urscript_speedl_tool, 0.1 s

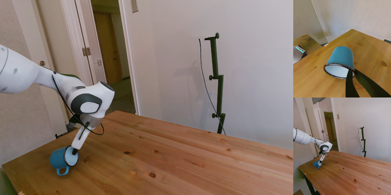R -376 417 628, -58 81 -6, -6 3 100, 9. Camera 475, -4 31 95, 99 13 0

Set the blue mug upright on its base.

speedl(in_tool([0.011, -0.003, -0.030, 0.04, -0.65, 0.09]), a=5)
rq_move(255)
